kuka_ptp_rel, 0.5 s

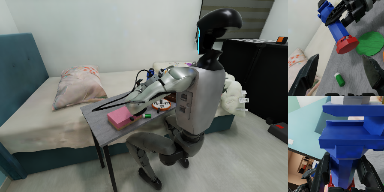R joints -36 -23 2 24 80 39 20, 405 -35 218, 69 71 10, 35 -21 -91, 40. L joints -25 56 -41 -19 -8 0 -1, 316 57 224, 69 -68 -24, -59 -34 -73, 79. Camera -272 501 563, 70 -51 -49, -59 -81 0

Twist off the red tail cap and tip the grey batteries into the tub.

R: PTP_REL {A1 -1.85, A2 1.05, A3 -1.64, A4 4.22, A5 3.60, A6 2.12, A7 -0.72}
R: GRIP(0.0)
L: PTP_REL {A1 -3.35, A2 -2.56, A3 -0.04, A4 7.08, A5 3.99, A6 -6.03, A7 0.39}
L: GRIP(79.4)
